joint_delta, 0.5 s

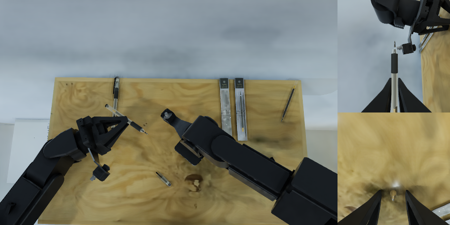R joints -52 31 81 -87 -60 -6 77, 417 -132 12, -1 -1 -100, 78 -62 0, 37. L joints 19 -24 -39 80 -45 6 37, 455 42 114, 44 -89 13, -15 -22 -97, 10. Camera 312 -73 826, 23 2 -97, 3 -100 -1

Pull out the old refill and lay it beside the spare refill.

R404507514365436415543502 L500500500500500500500490
